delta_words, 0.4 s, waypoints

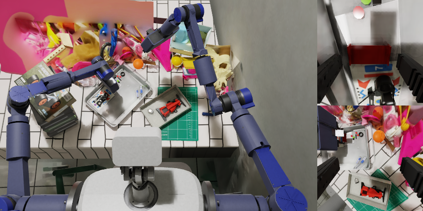R -31 1008 584, -37 92 10, 72 22 66, 66. L -260 1281 502, 0 100 -1, 68 -1 -73, 57. Camera 1317, 0 96 29, 100 0 0

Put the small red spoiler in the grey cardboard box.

R right 0 open 1 L right 2 down 11 away 1 tipaway 0 close 21
